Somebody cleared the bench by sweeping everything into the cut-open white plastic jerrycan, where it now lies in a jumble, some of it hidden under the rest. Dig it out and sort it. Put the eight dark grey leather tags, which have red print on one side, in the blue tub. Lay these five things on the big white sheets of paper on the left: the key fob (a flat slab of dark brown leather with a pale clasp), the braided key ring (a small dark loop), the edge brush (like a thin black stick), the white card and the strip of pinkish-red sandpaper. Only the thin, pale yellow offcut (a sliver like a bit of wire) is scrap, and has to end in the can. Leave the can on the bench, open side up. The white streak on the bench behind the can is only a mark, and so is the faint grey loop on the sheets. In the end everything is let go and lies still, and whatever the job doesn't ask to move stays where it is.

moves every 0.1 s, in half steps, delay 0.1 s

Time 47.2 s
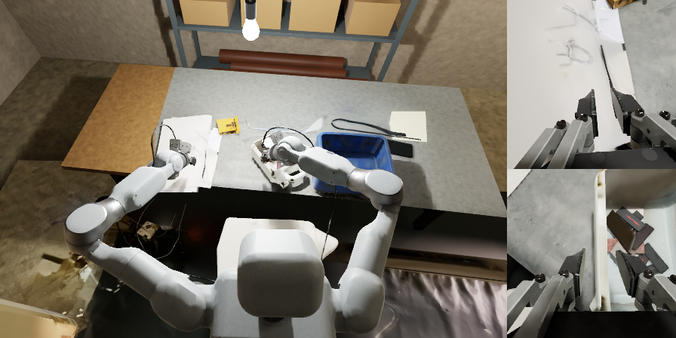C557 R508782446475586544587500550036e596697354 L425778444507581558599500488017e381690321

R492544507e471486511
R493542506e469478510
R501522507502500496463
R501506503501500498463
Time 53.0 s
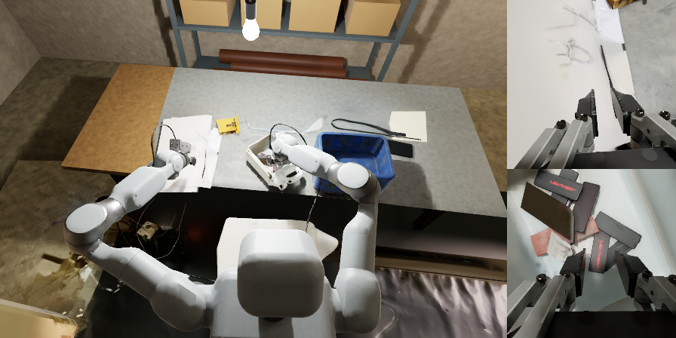C557 R521804451495595531598499520035e578696360 L425778444507581558599500488017e381690321

R503530508
R500512504
R497508501
R498506499500500500465
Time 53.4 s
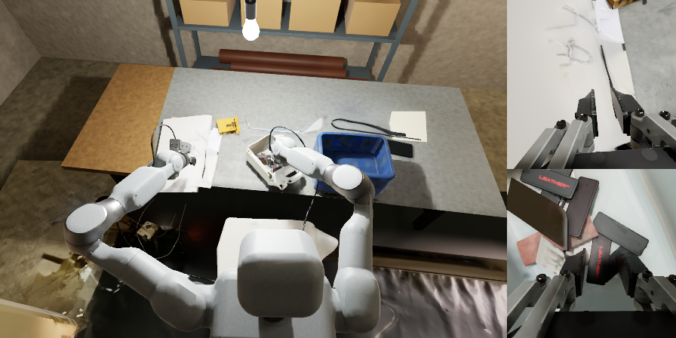C557 R521808452496595531598498519035e576700361 L425778444507581558599500488017e381690321

R499506497500500500465
R498506495498500499475
R498506495498500499481
R498506495498498499481
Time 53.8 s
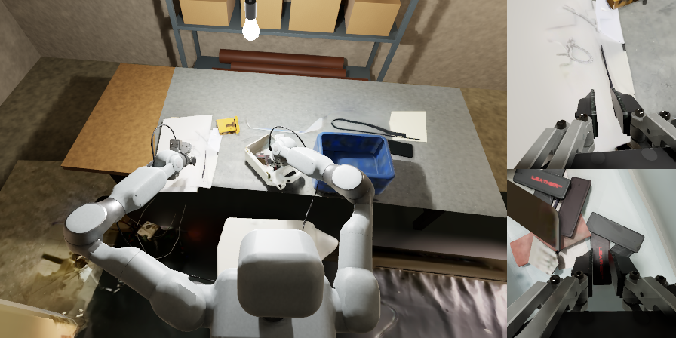C557 R522808453496595531598498519020e576700361 L425778444507581558599500488017e381690321

R498506495500498500481
R498486484
R500468471
R500430480504500502490e542466486
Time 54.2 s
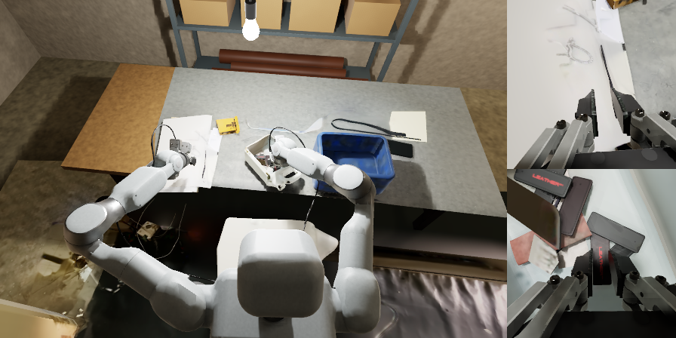C557 R521808450496595531598498519020e578698360 L425778444507581558599500488017e381690321

R501396503508500501490e545460483
R515388511510500502490
R533392510510500502490
R561410510508500501490
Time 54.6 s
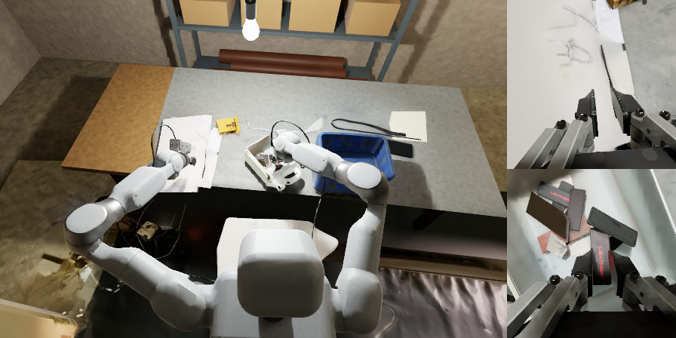C557 R524791449495594534598498519020e586691357 L425778444507581558599500488017e381690321

R571422513508500501490
R561444510506500501490
R545458507
R523476504
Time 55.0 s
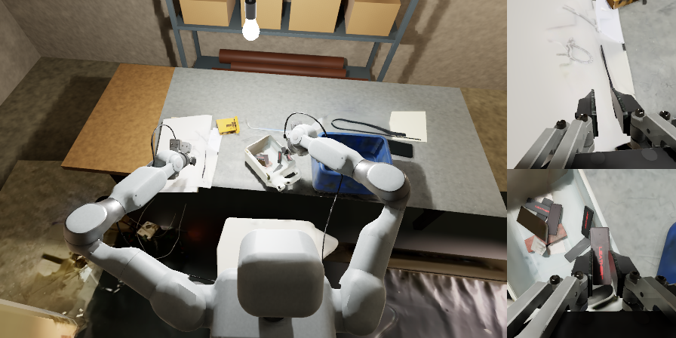C557 R536779450494593537598499519020e595684352 L425778444507581558599500488017e381690321

R515484507
R505490504
R503490503
R502490505
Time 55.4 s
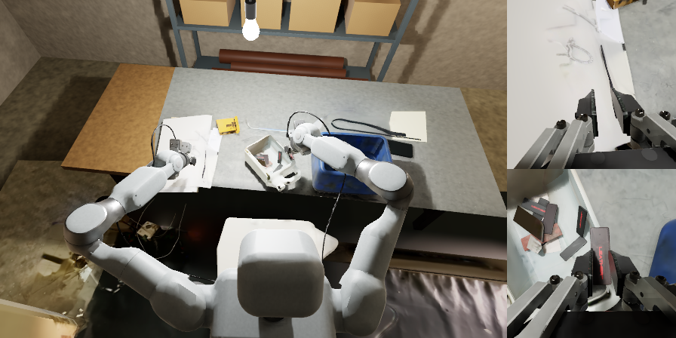C557 R538778450494593538598498519020e596681350 L425778444507581558599500488017e381690321

R500490504
R500492504
R501494503
hold
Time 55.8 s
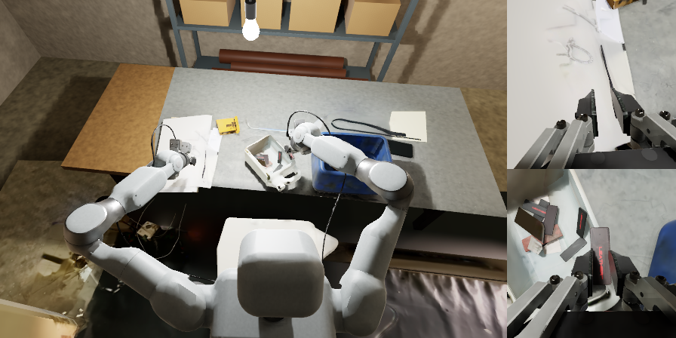C557 R538777450494592538598498519020e596680350 L425778444507581558599500488017e381690321

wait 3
R511472500504496502490
R522446501507492503490
R553418504510486502490
R573406503510480502490e498386437
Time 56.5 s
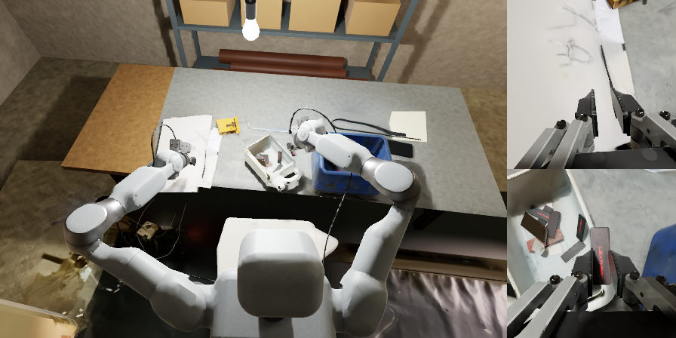C557 R540769451490591541597500524020e598674346 L425778444507581558599500488017e381690321

R612414505509478500490e505402436
R631434507507480499490
R643468505503484499490
R643486510500484500490e535508481
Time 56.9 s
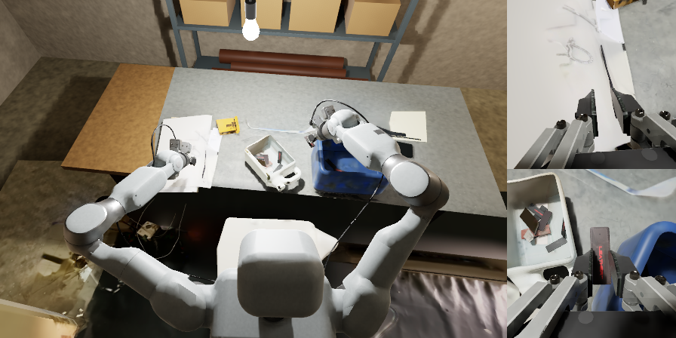C557 R560754451482588543591499541020e601660336 L425778444507581558599500488017e381690321

R636514509498484499490e520520500
R639534513497484497490
R611580507493486497490
R584606508493488497490
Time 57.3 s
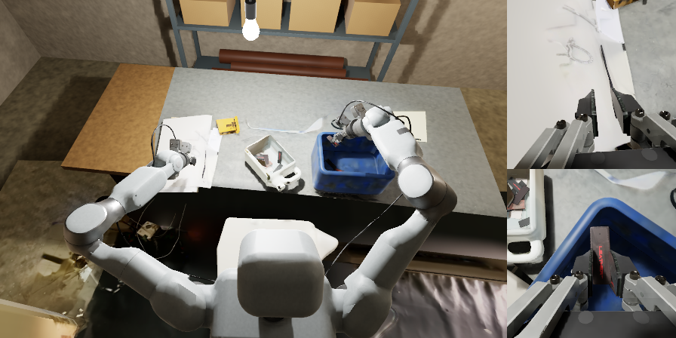C557 R585758452476589539585500553020e606665336 L425778444507581558599500488017e381690321

R544630500491490496490
R524638500490492493490
R501636498490492493490
R503630499492494494490
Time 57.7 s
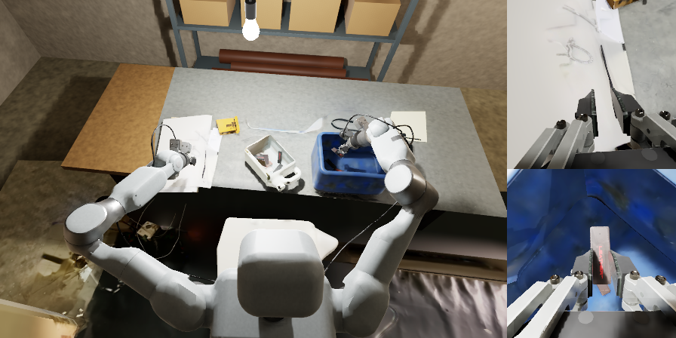C557 R593782453476592532580500560020e605679345 L425778444507581558599500488017e381690321

R503600499495496496490
R503574499
R502536501500500500514
R500514500500500500514
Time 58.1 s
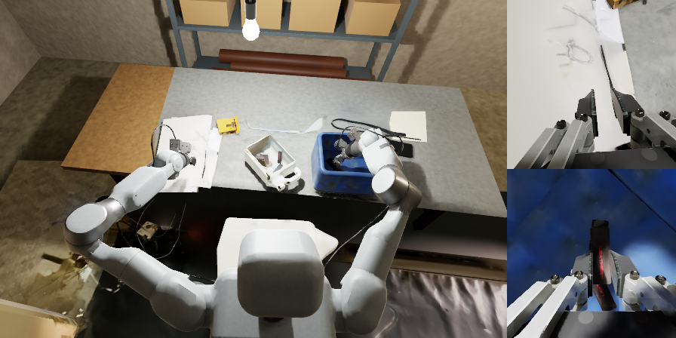C557 R594800453478593528579500561020e602690350 L425778444507581558599500488017e381690321

R501500503500500500512
R499500502500500500505
hold
R499502497
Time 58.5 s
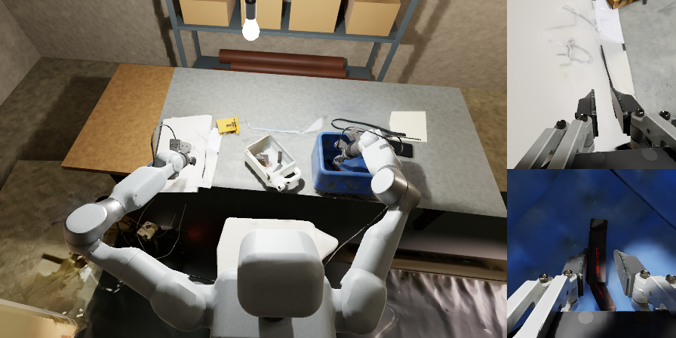C557 R594801453478593529579500561032e602691350 L425778444507581558599500488017e381690321

R499502497
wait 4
R498474499500498500509
R498446499500496500509
R502402505502496501506
R505378504
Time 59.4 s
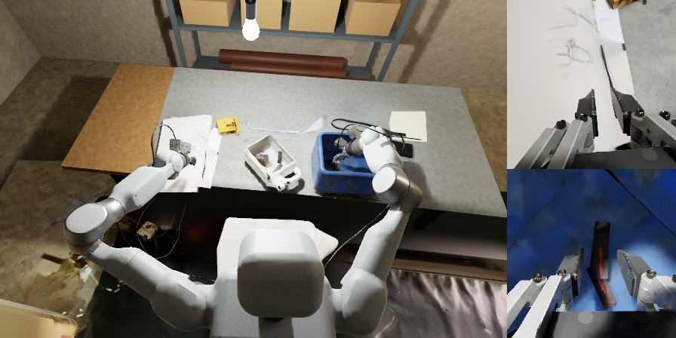C557 R593794452477593527578501563040e601687349 L425778444507581558599500488017e381690321

R504366506502498501500
R500364504502496501500
R486368507504494500500
R471366506504494500500e491448481
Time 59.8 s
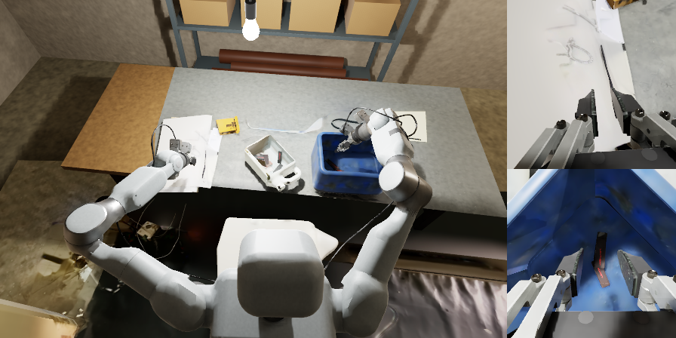C557 R592769452475593526576502565040e601675346 L425778444507581558599500488017e381690321

R433396503504492502500
R400422507505490504500
R377472499501488503500
R372504497501490503500
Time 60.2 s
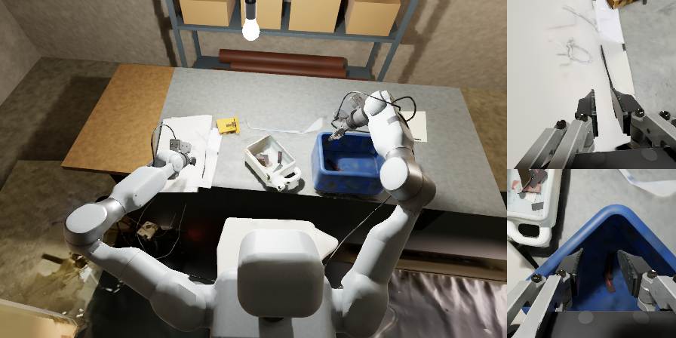C557 R578751453473592527572501570040e597667343 L425778444507581558599500488017e381690321

R374532493500488504500
R376542492500486504500
R380556494501488503500
R380564494499488502500
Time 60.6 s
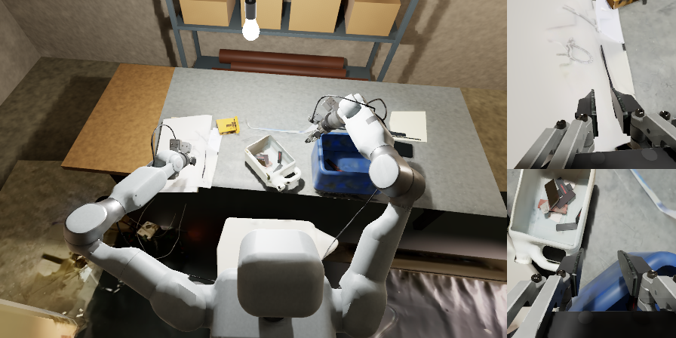C557 R553757453469591526566501575040e590666346 L425778444507581558599500488017e381690321

R383568491498486504500
R388570495500488504500
R396568497500488504500
R395568494500488504500
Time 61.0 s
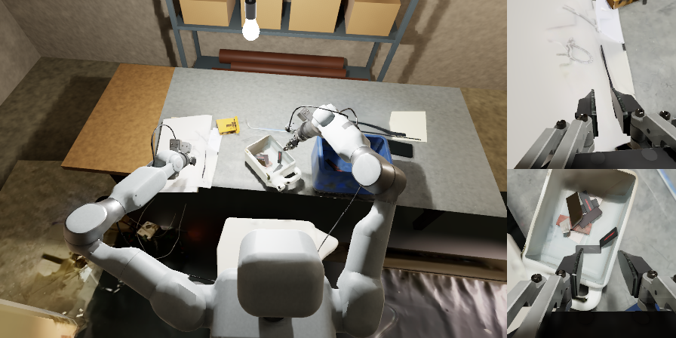C557 R530770452464591523560503580040e583672352 L425778444507581558599500488017e381690321

R420550501501492503500
R442536502499494502500
R473514507
R491502505
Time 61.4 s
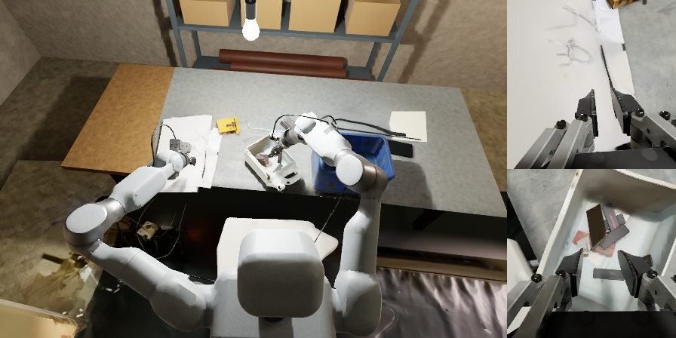C557 R514780451462590520554504584040e575679357 L425778444507581558599500488017e381690321

R502496505
R502496505
R502496505
R503496503
hold
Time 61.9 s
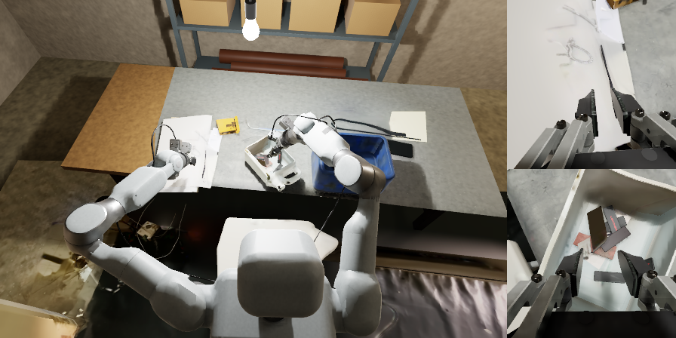C557 R514780452462590521554504584040e574680357 L425778444507581558599500488017e381690321

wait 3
R489520506503496499500
R477540512504492500500
R466564513504488500500
R463570514505488498500
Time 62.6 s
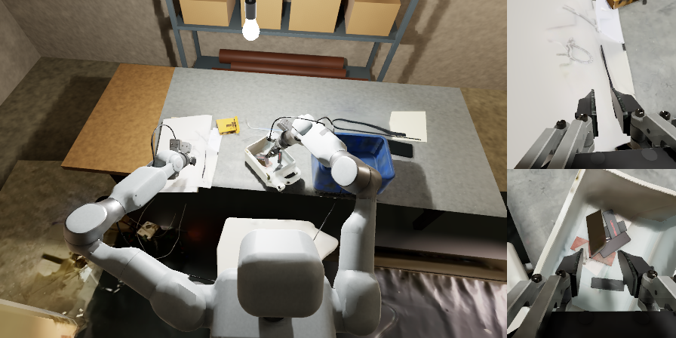C557 R512783453461589522552502585040e573682358 L425778444507581558599500488017e381690321

R464572517505488498500
R463570518507488499500e473584516
R472568518507490499500e479584512
R467560514503492503500
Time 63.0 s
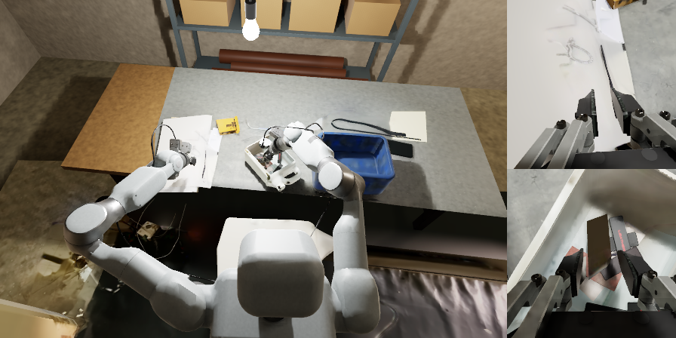C557 R504799457460589522543497590040e565697362 L425778444507581558599500488017e381690321

R481542509
R494528508
R504514506
R499510502
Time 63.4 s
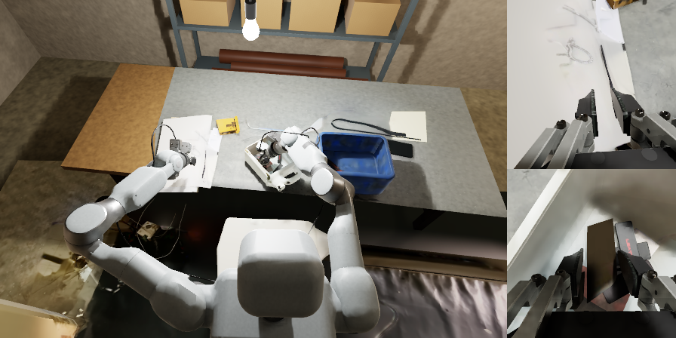C557 R501806458458588522540497591040e561707363 L425778444507581558599500488017e381690321

R496506498500500500460e507510499
R498504499500500500460e509508500
R496500498499502502469
R499502497500500500469
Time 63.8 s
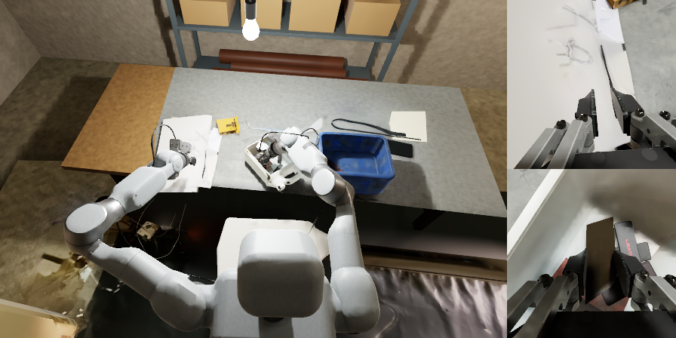C557 R500807459458588522540497591031e562709363 L425778444507581558599500488017e381690321

R501502498500500500469
hold
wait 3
R504484502
R505468502
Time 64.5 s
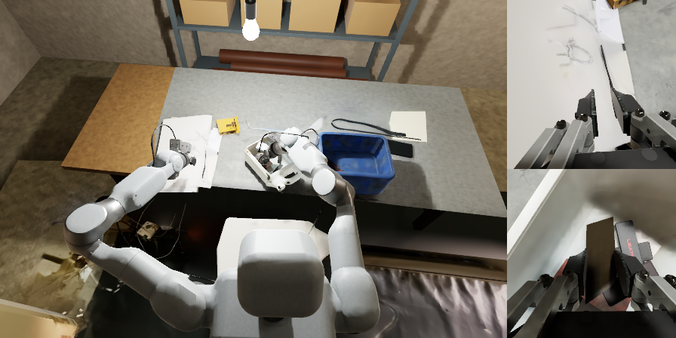C557 R501807458458588522541497591031e563708362 L425778444507581558599500488017e381690321

R508466506500516500490
R509474504499530502490
R504488495498538504490
R502496495498544504490e559494492
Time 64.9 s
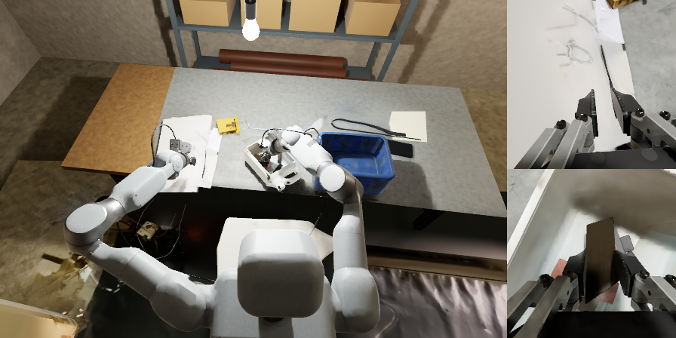C557 R504801461462588529555496583031e569702362 L425778444507581558599500488017e381690321

R501500492498548504490e552508493
R495498491499550508490
R497502492499550506490
R501504494500550504490
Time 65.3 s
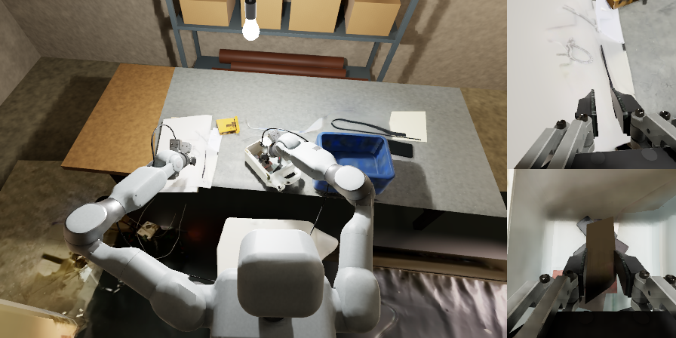C557 R507800462474587542583497556031e578703361 L425778444507581558599500488017e381690321

R500504496500548504490
R499504497500548504490
R500508500500542504490
R496510498501536503490
